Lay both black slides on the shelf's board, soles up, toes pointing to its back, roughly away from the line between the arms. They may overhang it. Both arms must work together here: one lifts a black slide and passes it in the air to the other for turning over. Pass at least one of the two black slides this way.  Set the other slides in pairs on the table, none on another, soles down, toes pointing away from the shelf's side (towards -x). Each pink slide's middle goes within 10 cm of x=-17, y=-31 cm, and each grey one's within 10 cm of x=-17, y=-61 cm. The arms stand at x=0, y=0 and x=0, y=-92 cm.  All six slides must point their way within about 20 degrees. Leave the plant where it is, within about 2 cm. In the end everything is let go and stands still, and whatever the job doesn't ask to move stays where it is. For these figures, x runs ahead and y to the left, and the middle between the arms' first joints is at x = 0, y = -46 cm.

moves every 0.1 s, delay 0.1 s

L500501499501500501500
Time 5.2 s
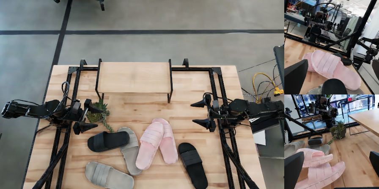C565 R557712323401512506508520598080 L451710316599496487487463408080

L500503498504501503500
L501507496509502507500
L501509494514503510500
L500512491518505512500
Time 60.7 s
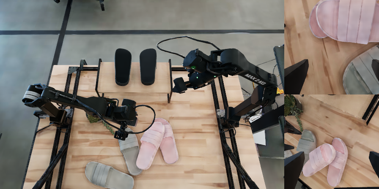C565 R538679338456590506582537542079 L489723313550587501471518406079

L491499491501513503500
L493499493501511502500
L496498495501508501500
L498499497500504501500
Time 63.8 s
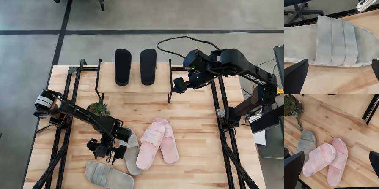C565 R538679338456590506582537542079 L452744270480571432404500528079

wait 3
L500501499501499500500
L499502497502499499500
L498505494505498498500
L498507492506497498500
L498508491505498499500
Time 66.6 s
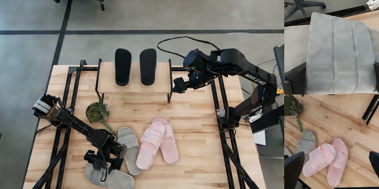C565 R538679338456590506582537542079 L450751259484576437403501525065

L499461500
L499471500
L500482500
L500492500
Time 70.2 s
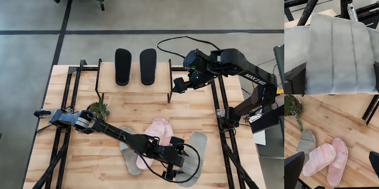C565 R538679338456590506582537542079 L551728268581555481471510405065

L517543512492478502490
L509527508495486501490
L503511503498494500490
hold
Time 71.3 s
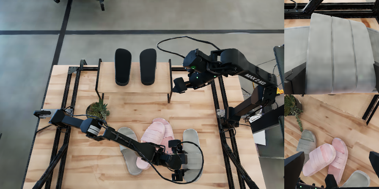C565 R538679338456590506582537542079 L556744272583556498498500400065

L501512500
L501513500500500502490
L500513501
L500509498
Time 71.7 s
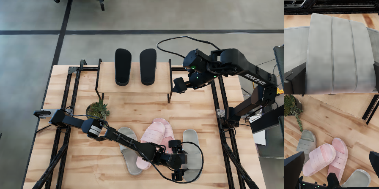C565 R538679338456590506582537542079 L556748273582557498497500400065

L500508500
L500504500500500500516
L500504500500500500516
L500502499500500500514
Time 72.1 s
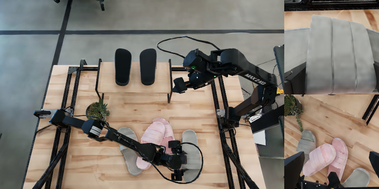C565 R538679338456590506582537542079 L556750273582558498497500400071

L499504500
L497500500
L494499500
L487492500
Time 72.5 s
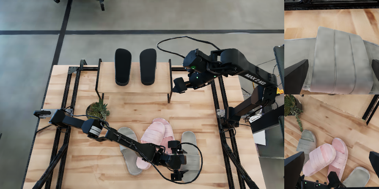C565 R538679338456590506582537542079 L556751273582558498497500400079

L481489501
L477484501501502502500
L475480501502504504500
L473477503504507508500
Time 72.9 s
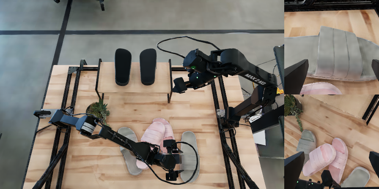C565 R538679338456590506582537542079 L548744273581559498496501400079

L472475503505510511500
L471474505505510512500
L470476505505510512500
L474479504504508510500
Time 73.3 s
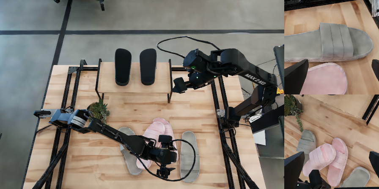C565 R538679338456590506582537542079 L537734274571570492483506402079

L478484504503507508500
L489493503501503504500
L496499501
hold
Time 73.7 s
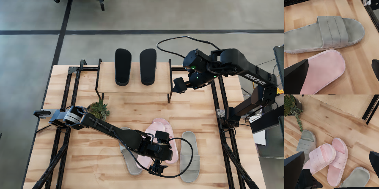C565 R538679338456590506582537542079 L530728276564576489475507403079

hold
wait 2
L496501507501501503500
L485502523504502508500
L470501541507503515500
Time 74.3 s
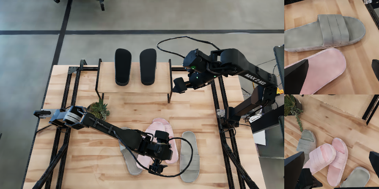C565 R538679338456590506582537542079 L529728278562578490474507404079

L457501552508504520500
L452498552507504521500
L454498543505504519500
L467497526503503513500
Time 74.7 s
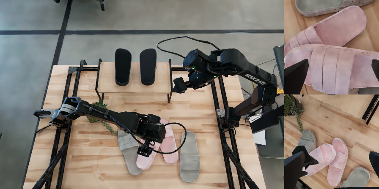C565 R538679338456590506582537542079 L512727297539592495468509406079

L485499510501501506500
L497500502
hold
hold
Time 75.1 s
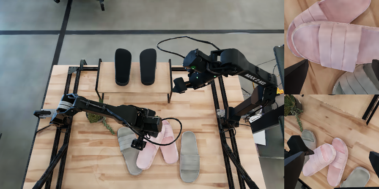C565 R538679338456590506582537542079 L506726302532595496465508407079

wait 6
L501502500
L501503499
L503508500501500500500
L503511500503500500500
L503514499
L504513499
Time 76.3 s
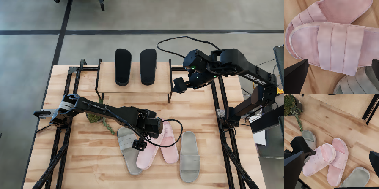C565 R538679338456590506582537542079 L507729302532595497465509407079

L504513499
L505513500
L505513500
L504514501
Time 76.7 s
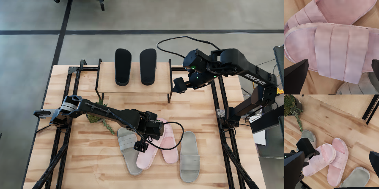C565 R538679338456590506582537542079 L509734301532595498465510407079

L504514500501500500500
L504513500
L504512500
L504512500
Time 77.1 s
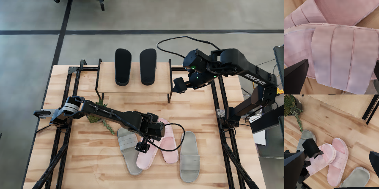C565 R538679338456590506582537542079 L511739301532595499465510407079

L503509500
L501507500
L501504501500500500460
L500504500500500500460
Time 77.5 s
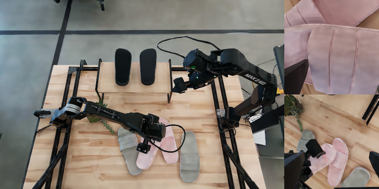C565 R538679338456590506582537542079 L512742301532595499465510407073

L500502500500500500468
L500500500500500500475
L500497500500500500475
L499494500500500500476
